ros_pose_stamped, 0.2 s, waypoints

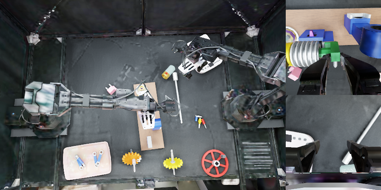R 164 -229 96, -23 -16 -96, -59 81 1, 55. L -18 7 140, 2 -3 -100, -99 -10 -1, 16. Camera -158 24 1053, 23 -1 -97, -4 -100 0
right_pose: {position: {x: 0.1644, y: -0.2294, z: 0.0959}, orientation: {x: 0.309, y: -0.940, z: 0.038, w: 0.136}}
right_gripper: {position: 0.0546}
left_pose: {position: {x: -0.0182, y: 0.0073, z: 0.1404}, orientation: {x: 0.742, y: -0.671, z: 0.016, w: 0.005}}
left_gripper: {position: 0.0159}

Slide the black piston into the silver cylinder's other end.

right_pose: {position: {x: 0.1644, y: -0.2292, z: 0.0961}, orientation: {x: 0.309, y: -0.941, z: 0.038, w: 0.135}}
right_gripper: {position: 0.0552}
left_pose: {position: {x: -0.0178, y: 0.0072, z: 0.1416}, orientation: {x: 0.741, y: -0.671, z: 0.016, w: 0.005}}
left_gripper: {position: 0.0309}
